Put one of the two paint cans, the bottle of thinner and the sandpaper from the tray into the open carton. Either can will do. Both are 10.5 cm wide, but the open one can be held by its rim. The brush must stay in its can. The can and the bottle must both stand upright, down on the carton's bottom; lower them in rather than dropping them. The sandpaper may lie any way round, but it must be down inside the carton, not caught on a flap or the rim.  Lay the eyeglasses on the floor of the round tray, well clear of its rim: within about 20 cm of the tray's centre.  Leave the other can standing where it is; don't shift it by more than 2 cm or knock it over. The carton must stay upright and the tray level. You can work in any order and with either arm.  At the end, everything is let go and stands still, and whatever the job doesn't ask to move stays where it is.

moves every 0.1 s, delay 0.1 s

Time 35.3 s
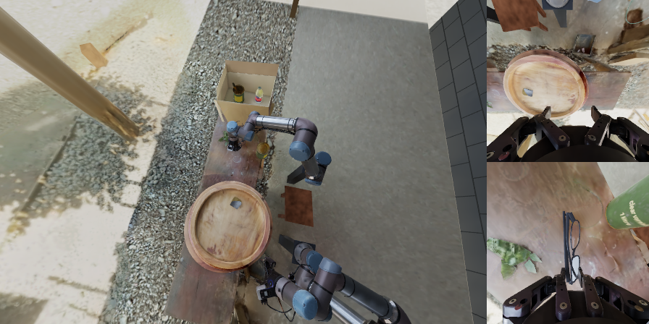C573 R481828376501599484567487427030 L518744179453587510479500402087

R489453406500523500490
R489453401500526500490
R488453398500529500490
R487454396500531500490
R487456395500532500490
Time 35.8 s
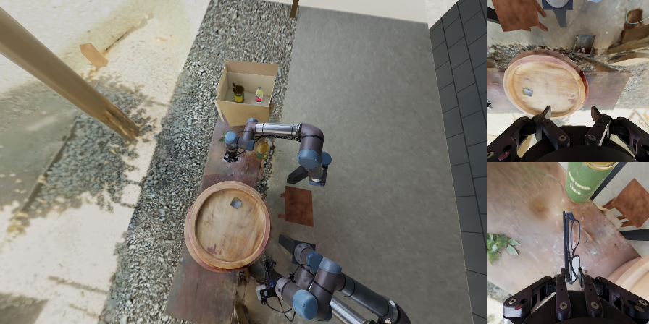C573 R477815348498599484547487413030 L518744179453587510479500402087

R487460393500533500490
R488462393500534501490
R488467392500534501490
R488471391500535501490
R487477390500534501490
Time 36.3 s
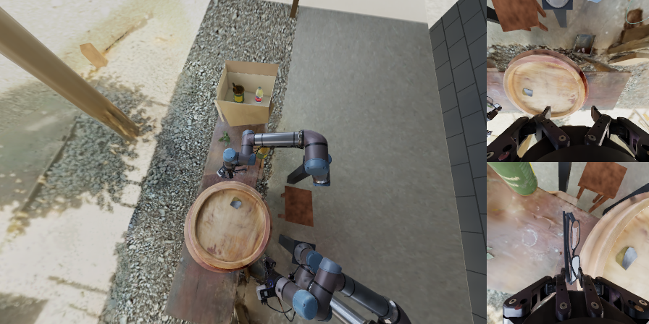C573 R473804316493599486514488402030 L518744179453587510479500402087

R487485389500534500490
R487494388500533500490
R488502388500532500490
R489514390500530500490
R489525391500528500490
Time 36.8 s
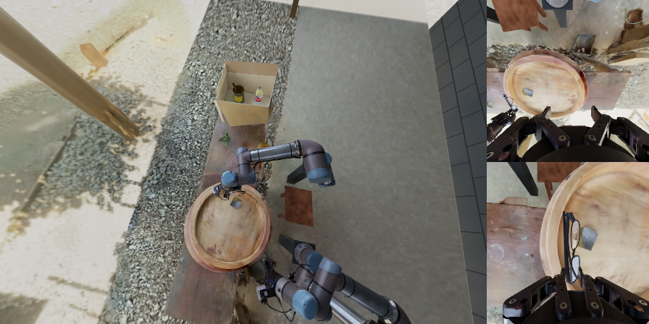C573 R469800283488599490480488403030 L518744179453587510479500402087

R490535400500524500490
R491543408500521500490
R492545425500516500490
R494544439500512500490
R496538458500508500490
